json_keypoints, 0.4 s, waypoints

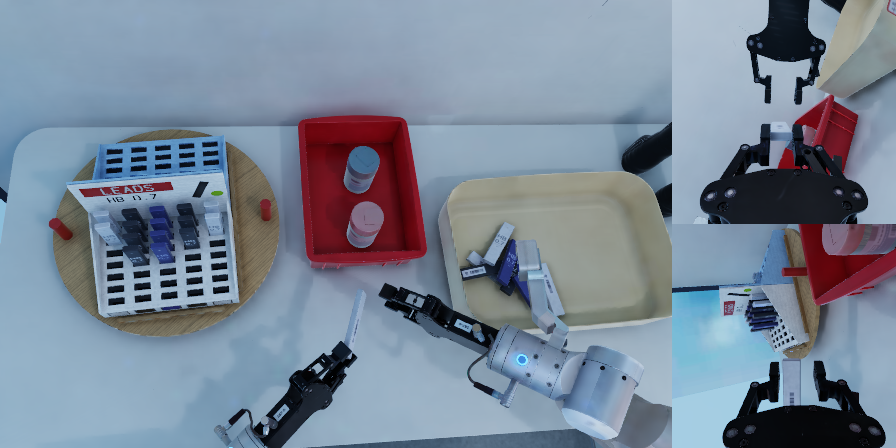R 463 52 166, 50 78 -38, -14 -36 -92, 31. L 393 123 154, 70 -70 16, -16 -37 -91, 19. Camera 300 203 868, 35 -10 -93, -3 -99 10
{"right": {"points": [403.0, -41.0, 211.0, 466.7, 61.7, 189.4, 459.5, 43.3, 141.9]}, "left": {"points": [309.5, 207.6, 135.2, 389.8, 116.2, 136.5, 396.1, 130.6, 172.2]}}

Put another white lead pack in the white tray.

{"right": {"points": [413.5, -86.0, 224.3, 461.3, 24.1, 198.7, 462.2, 0.9, 152.6]}, "left": {"points": [305.6, 240.0, 154.0, 401.2, 166.2, 153.4, 408.2, 179.9, 175.3]}}
